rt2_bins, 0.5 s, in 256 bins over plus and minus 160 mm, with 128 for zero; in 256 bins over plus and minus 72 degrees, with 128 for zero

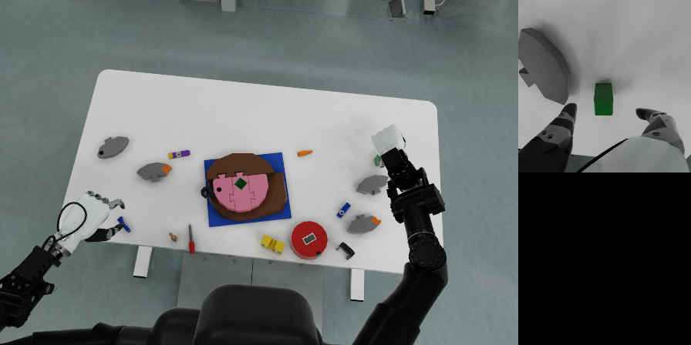R 580 -367 68, 5 -20 -98, 98 19 1, 61, tips 20 115 191, 22 191 203, -4 127 155, -24 136 149, -45 144 144. L 297 328 180, 25 -65 -72, 94 -1 34, 35, tips 10 104 201, 8 172 215, 23 124 157, 41 135 149, 59 146 140. Camera 66 -23 1223, 34 1 -94, 9 -100 2

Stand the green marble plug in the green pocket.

0 128 126 126 128 128 128 83 128 128 128 128 128 128 128 128 128 128 128 128 128 128 128 129 128 128 128 128 128 150 128 128 128 128 128 128 128 128 128 128 128 128 128 128 128
